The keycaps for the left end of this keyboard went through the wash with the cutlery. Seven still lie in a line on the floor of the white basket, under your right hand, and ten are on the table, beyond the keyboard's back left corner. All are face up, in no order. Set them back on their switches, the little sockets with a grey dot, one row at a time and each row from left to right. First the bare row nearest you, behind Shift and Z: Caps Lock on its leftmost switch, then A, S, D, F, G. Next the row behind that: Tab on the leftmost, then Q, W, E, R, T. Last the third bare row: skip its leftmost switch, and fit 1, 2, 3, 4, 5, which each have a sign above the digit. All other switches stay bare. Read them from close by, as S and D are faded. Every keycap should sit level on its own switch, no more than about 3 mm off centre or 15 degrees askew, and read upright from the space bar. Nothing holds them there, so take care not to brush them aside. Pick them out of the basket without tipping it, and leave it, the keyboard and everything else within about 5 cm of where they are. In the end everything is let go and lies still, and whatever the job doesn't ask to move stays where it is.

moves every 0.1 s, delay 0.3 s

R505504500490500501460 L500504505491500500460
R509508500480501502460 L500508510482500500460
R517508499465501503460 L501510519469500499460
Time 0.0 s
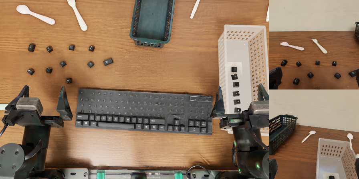C578 R563634280497512599599488504082 L441637282503515599600502496082

R520500499458500505478 L501506526462499498479
R524501502453500505489 L502510533456498498489
R524503504452499505500 L502512537455498497500
R523501507459499502500 L502508536462498497500
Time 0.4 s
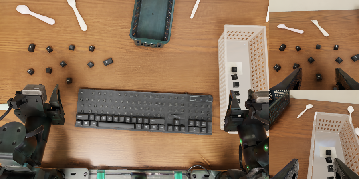C578 R571645277502560580600495500032 L441645287502556583600503496033

R523499509466500500500 L502505533469498497500
R520496508477500497500 L502498527481498497500
R519494509486501496500 L502497522488498497500
R514492507494501496500 L501495513495498497500
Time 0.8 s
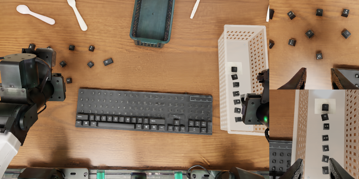C578 R576651275496594534600505500032 L442653295500590543600502496032

R510491507499501497500 L501495509499498498500
R507491506502501497500 L500494506501498498500
R506491506503500498500 L500495506501498498500
R506491506503500498500 L500495506501498498500
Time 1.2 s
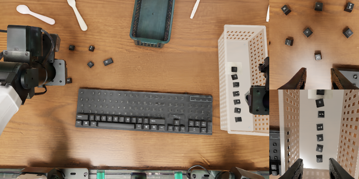C578 R579651276497597524600503499032 L442653298500594535600502496032

R505491506503500499500 L500495506501498498500
R504492505 L500496504
R502495503 L501498502
R501498501
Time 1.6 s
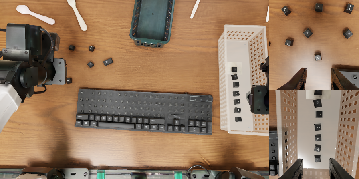C578 R580650276498597525600502499032 L442653299500593536600501497032

hold
hold
hold
hold
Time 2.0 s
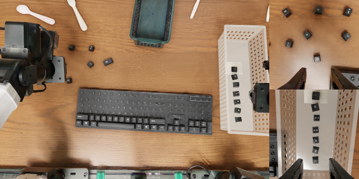C578 R581649277499597526600501499032 L442652299501593536600500498032

L506503504498498499514
L513505507496495498514
L526511514492490496507
L537515518490487495500
L549520526489484495500
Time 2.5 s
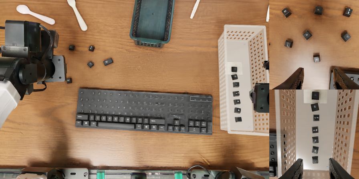C578 R581649277499597526600501499032 L442653300501594534600499501045

L555523528488481496500
L555525528488480497500
L550527525489478498500
L537528516490480498500
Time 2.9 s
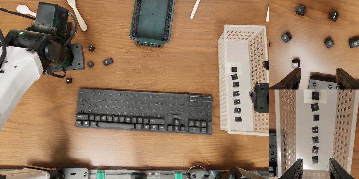C578 R581649277499597526600501499032 L458659308503598520599494512045

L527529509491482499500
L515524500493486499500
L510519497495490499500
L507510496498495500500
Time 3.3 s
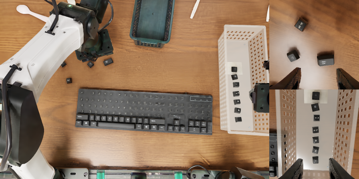C578 R581649277499597526600502499032 L471668316502600509595496532045

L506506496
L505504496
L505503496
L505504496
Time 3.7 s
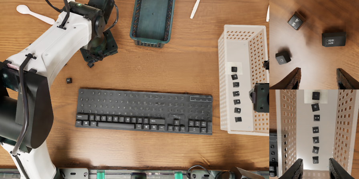C578 R581649277499597526600502499032 L472672315502600505591496540045

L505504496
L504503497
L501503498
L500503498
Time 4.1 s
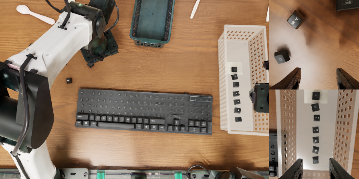C578 R581649277499597526600502499032 L473672315502600505592496540045

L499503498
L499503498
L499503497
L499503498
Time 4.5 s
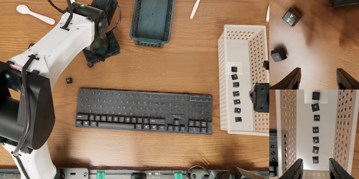C578 R581649277499597526600502499032 L473672315502600505592496540045

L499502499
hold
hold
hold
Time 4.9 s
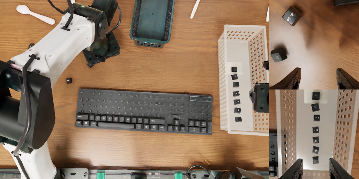C578 R581649277499597526600502499032 L473673314502600504592497540045

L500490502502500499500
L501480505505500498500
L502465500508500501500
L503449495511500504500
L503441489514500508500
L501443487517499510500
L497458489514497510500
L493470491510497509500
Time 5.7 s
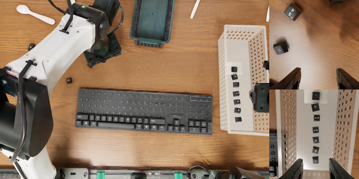C578 R581649277499597526600502499032 L475665312500599510593496538045

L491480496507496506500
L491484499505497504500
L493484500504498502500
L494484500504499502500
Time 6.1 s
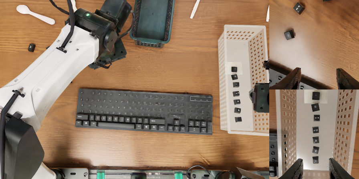C578 R581649277499597526600502499032 L476657309492598519592500538045

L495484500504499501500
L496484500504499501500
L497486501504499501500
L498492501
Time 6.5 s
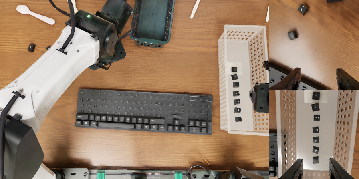C578 R581649277499597526600502499032 L475656309490597521592501539045

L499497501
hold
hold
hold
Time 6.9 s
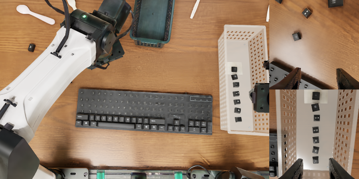C578 R581649277499597526600502499032 L474653309489597523592501540045

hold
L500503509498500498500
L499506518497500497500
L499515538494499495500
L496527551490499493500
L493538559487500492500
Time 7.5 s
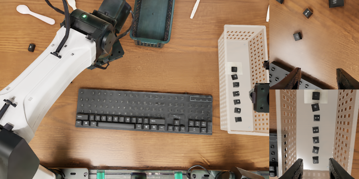C578 R581649277499597526600502499032 L475652310490597524592500540045

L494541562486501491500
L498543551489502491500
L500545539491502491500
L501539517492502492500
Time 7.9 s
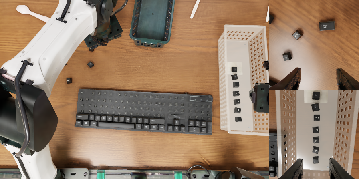C578 R581649277499597526600502499032 L473659328492599513590501544045

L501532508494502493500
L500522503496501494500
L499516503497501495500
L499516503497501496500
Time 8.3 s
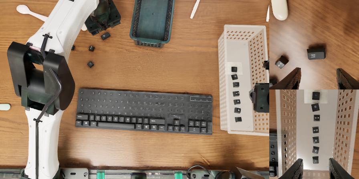C578 R581649277499597526600502499032 L473669337497600506590500543045

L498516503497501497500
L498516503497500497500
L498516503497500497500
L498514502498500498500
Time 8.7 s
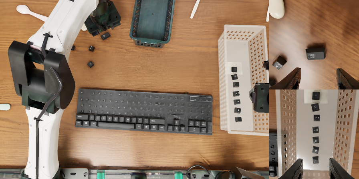C578 R581649277499597526600502499032 L473669336499600505590499543045

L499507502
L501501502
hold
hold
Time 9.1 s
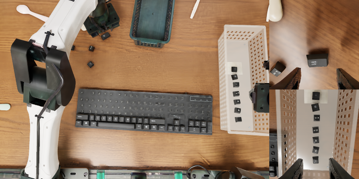C578 R581649277499597526600502499032 L472673337500600503590499543045

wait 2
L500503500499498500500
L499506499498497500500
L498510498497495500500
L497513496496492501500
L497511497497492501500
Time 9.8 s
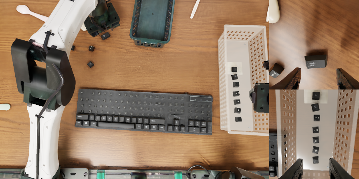C578 R581649277499597526600502499032 L472674338501600503590498543045

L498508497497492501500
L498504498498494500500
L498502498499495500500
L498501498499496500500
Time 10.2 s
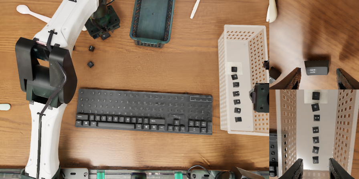C578 R581649277499597526600502499032 L472677337500600500588500547045

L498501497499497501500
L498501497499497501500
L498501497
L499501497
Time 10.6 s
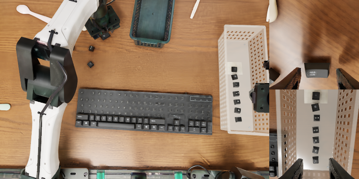C578 R581649277499597526600502499032 L472678337500600500587500549045

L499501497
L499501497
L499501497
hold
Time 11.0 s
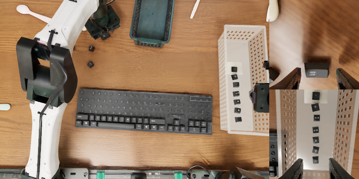C578 R581649277499597526600502499032 L472678337500600500586500551045

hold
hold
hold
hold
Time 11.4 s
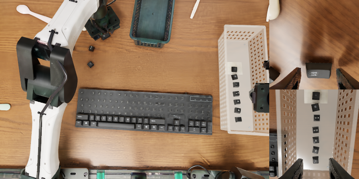C578 R581649277499597526600502499032 L472678336500600499586500551045

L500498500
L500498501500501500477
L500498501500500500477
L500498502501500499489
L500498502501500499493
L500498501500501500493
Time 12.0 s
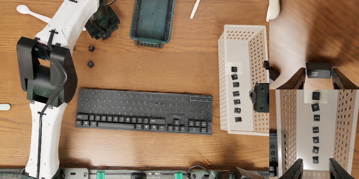C578 R581649277499597526600502499032 L472678336500600499586500551030

L500498500500501500493
L502488505503501499490
L502479507505500498490
L499469494506503498490
L496459481505507499490
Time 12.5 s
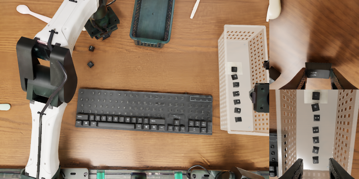C578 R581649277499597526600502499032 L471678336500600499586501551030

L489459457506513499490
L486468442507518499490
L482480427504521501490
L481487424502523501490
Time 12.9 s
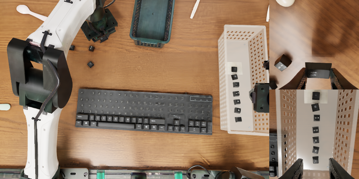C578 R581649277499597526600502499032 L470672330501600501588499547030

L481491424502524502490
L482492425503524502490
L483494431504524502490
L484498436504525502490
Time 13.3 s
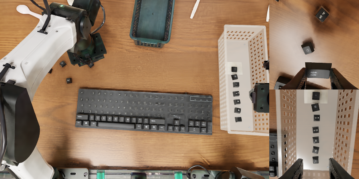C578 R581649277499597526600502499032 L462667303501600503596498529030

L487505449503523503490
L489512459503521503490
L493513474502516503490
L495512482502513503490
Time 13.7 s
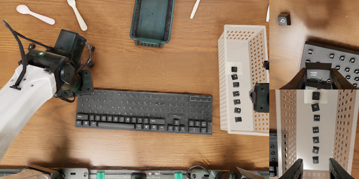C578 R581649277499597526600502499032 L456666280502600505600498509030

L498507493502509502490
L499503497502507502490
L500500499502505502490
L500500500502503502490
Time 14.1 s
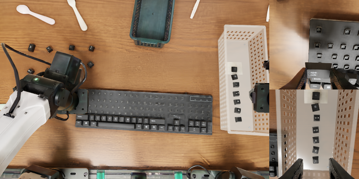C578 R581649277499597526600502499032 L454670273502600505600498497030

L500500500502503502490
L501503497502503502490
L501506495502503501490
L501510492
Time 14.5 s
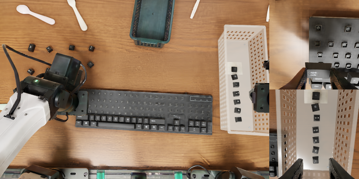C578 R581649277499597526600502499032 L454670273501600505600499495030

L502512490500502501490
L502511491
L501508493
L500504496
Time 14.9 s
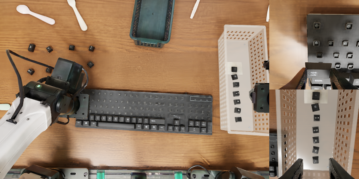C578 R581649277499597526600502499032 L454673271501600507600499492030

L500502498
hold
hold
hold
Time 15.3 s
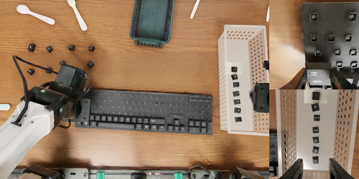C578 R581649277499597526600502499032 L454674270501600506600500491030

L501501500501500501514
L501500500501500501509
L500500499500499500505
hold
hold
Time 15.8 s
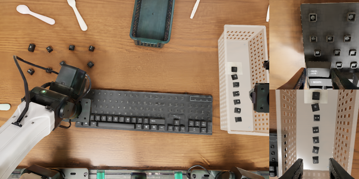C578 R581649277499597526600502499032 L455675270500600507600500490040

hold
hold
L501490505505500499500
L503480510511500497500
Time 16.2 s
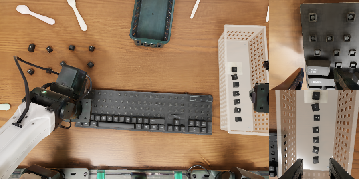C578 R581649277499597526600502499032 L455674270500600507600500491039

L497473520509505498500
L489472526503510501500
L479480545498520504500
L474487563498529504500
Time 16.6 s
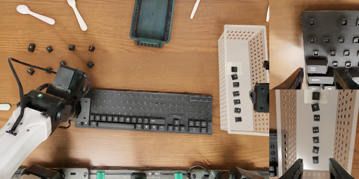C578 R581649277499597526600502499032 L455670272503599515600498491039

L470496568496536504500
L469500567495541504500
L471502564495542503500
L474504560495543502500
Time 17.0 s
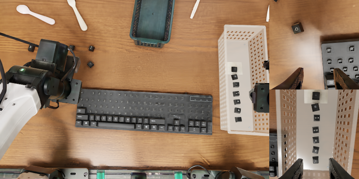C578 R581649277499597526600502499032 L446665289500599512597503475039

L480512546496539501500
L485519534497535500500
L492521517497527499500
L496518508497521499500
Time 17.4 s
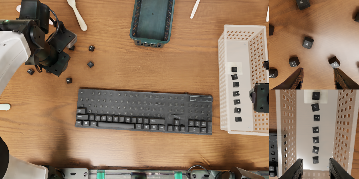C578 R581649277499597526600502499032 L437666309498600507581506442039

L499511507499514498500
L500507506500508498500
L500505506500505498500
L500505505499503498500
